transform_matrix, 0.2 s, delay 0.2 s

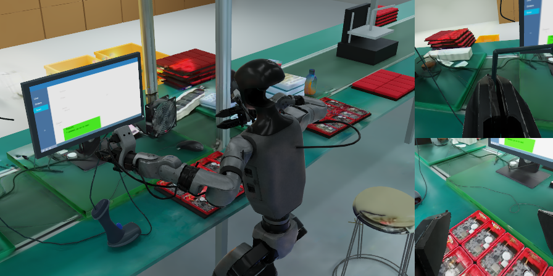R 237 -38 249, 63 73 -26, 76 -65 -2, 79. L 220 446 317, 95 29 -5, 28 -94 -17, 3. Camera -796 1013 958, 64 -61 -47, -69 -72 0
right matrix: 0.181 0.757 0.628 0.237 0.184 -0.653 0.735 -0.038 0.966 -0.017 -0.257 0.249; gripper: 0.079
left matrix: 0.098 0.281 0.955 0.220 -0.148 -0.945 0.293 0.446 0.984 -0.170 -0.051 0.317; gripper: 0.003

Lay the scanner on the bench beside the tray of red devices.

right matrix: 0.167 0.725 0.668 0.241 0.165 -0.688 0.706 -0.057 0.972 -0.008 -0.234 0.247; gripper: 0.080
left matrix: 0.102 0.352 0.930 0.221 -0.136 -0.922 0.364 0.475 0.985 -0.163 -0.046 0.304; gripper: 0.000
